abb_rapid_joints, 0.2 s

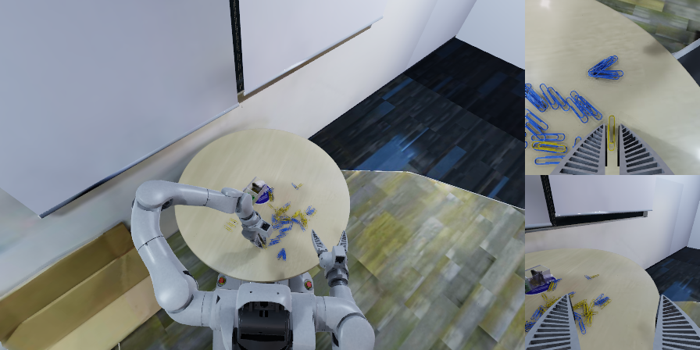R joints -142 5 8 -166 4 -23 8, 363 -256 165, 94 1 -34, 0 -100 -1, 119. L joints -37 38 127 -120 -44 30 -40, 355 18 25, -14 -26 -96, -88 48 0, 16. Camera -142 0 1317, 56 2 -83, 4 -100 0
T_ROB_R: MoveAbsJ [-142.2,5.0,8.0,-166.2,4.4,-23.5,7.7], vmax, fine, tool0;
T_ROB_R: g_MoveTo 119.1;
T_ROB_L: MoveAbsJ [-36.9,38.0,126.9,-120.5,-43.6,29.7,-40.0], vmax, fine, tool0;
T_ROB_L: g_MoveTo 15.5;

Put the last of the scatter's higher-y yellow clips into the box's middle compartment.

T_ROB_L: MoveAbsJ [-36.4,37.8,127.0,-120.0,-43.3,29.4,-39.8], vmax, fine, tool0;
T_ROB_L: g_MoveTo 16.6;
